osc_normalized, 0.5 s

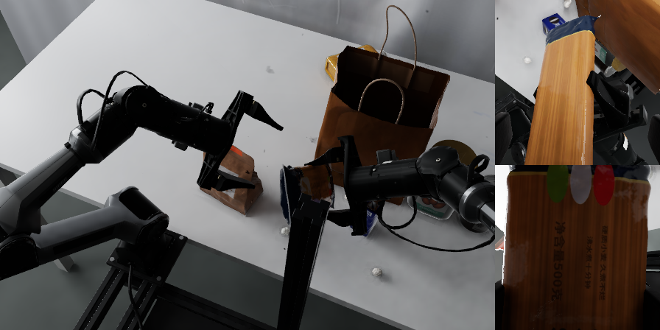R 154 20 193, -8 81 -59, -69 -47 -55, 78. L 132 121 264, 38 -70 -60, 77 -11 63, 100. Camera -323 -75 933, 52 25 -82, 43 -90 -1

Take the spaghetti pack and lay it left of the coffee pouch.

[0.046, -0.029, -0.019, 0.130, 0.249, -0.249, 0.26, -0.023, -0.112, 0.060, -0.218, 0.242, 0.065, -1.00]
